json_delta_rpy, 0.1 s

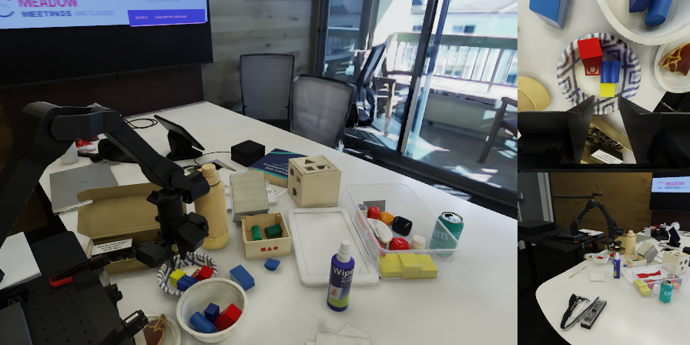R 375 84 75, -3 0 -100, -95 -30 3, 35. Camera 126 -509 638, 59 66 -46, 74 -67 -1

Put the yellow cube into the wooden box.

{"arm": {"position": {"x": 0.4, "y": 0.2, "z": -6.4}, "grip": 0.42}}
